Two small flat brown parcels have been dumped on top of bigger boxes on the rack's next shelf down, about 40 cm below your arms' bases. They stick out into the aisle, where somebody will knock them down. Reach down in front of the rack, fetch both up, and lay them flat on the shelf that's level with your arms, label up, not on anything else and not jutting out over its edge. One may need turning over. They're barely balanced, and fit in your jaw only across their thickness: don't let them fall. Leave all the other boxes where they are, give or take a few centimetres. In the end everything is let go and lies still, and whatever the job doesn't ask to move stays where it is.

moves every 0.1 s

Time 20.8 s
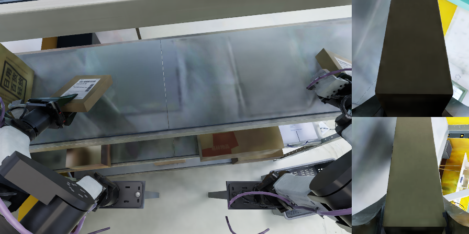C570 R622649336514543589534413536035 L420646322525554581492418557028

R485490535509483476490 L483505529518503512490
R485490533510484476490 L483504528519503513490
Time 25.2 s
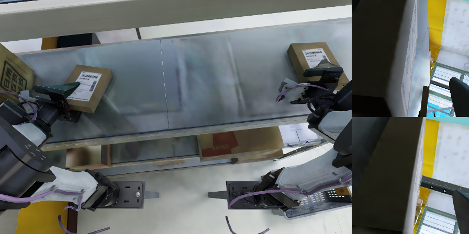C570 R610658351497537593498407537084 L416657334524540588508408539082

R502517497475503501506 L501523493474498507509
R501521477475504502500 L498525474474497505500
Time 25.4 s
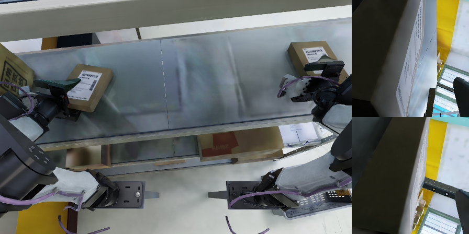C570 R611658352498544590497410544087 L416658335523548585511412546086

R500521461477504502500 L495523458476497504500
R500516449482506503500 L493519446482498503500
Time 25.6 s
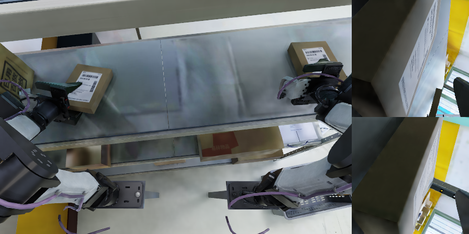C570 R611659349498550586496414550087 L415660330522555581512416553086

R501513443487509503500 L490514441486499503500
R499517452489508504500 L496511453490501502500
